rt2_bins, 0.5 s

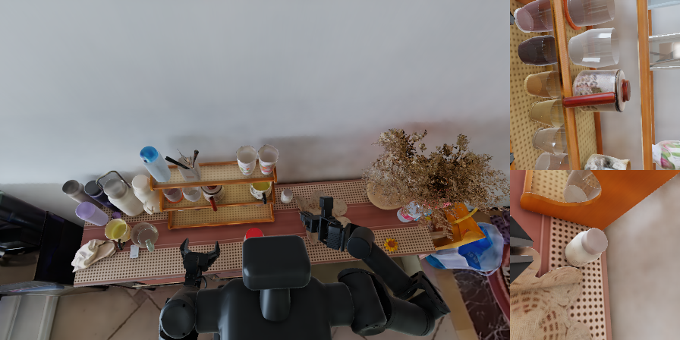R 350 -184 341, 59 34 -73, 17 -94 -30, 9. L 250 237 409, 95 -12 -29, -13 -99 -2, 107. Camera 6 55 1490, 44 -3 -90, -4 -100 1

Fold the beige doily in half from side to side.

0 120 113 154 198 139 127 255 128 128 128 128 128 128 0
